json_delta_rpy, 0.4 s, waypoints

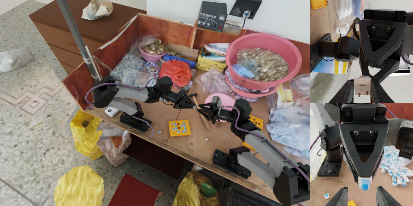R 121 -35 238, -1 99 -16, 100 1 0, 25. L 123 8 230, 0 -100 -10, 2 -10 100, 14. Camera -353 0 928, 49 23 -84, 43 -90 0

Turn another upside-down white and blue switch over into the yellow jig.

{"right": {"position": {"x": 3.6, "y": 10.1, "z": 5.6}, "rotation": {"roll": 4.0, "pitch": 0.4, "yaw": -0.3}}, "left": {"position": {"x": -0.3, "y": -4.8, "z": 12.8}, "rotation": {"roll": -5.1, "pitch": -0.6, "yaw": 0.4}, "grip": 0.07}}
